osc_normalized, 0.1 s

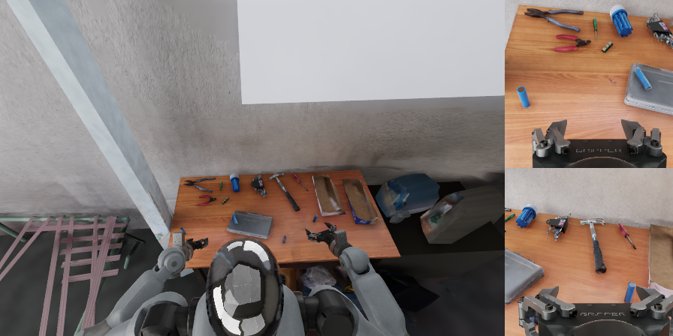R 424 -338 182, 80 22 -56, 27 -96 1, 102. L 395 229 156, 63 -16 -76, -7 -99 15, 75. Camera -115 -11 1256, 66 -3 -75, -5 -100 -1

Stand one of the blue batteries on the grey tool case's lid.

[0.000, 0.000, 0.000, 0.000, 0.000, 0.000, -1.00, 0.106, -0.109, -0.019, -0.003, 0.113, 0.057, -0.23]
